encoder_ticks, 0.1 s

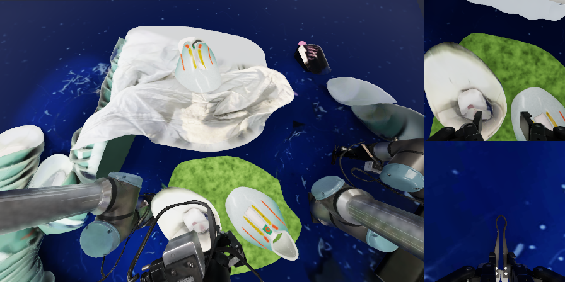R joints 41 -101 152 -141 -90 -26, 276 -586 17, 0 0 -100, 38 93 0, 17. L joints -11 -110 105 -84 -90 60, 69 114 342, 0 0 -100, 33 -94 0, 54. Camera 250 104 663, 16 -1 -99, -1 -100 1
2519,901,3779,438,1022,1752,17,1925,791,3242,1087,1027,2734,54

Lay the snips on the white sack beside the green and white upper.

2519,859,3762,498,1022,1752,0,1925,791,3242,1087,1027,2734,54
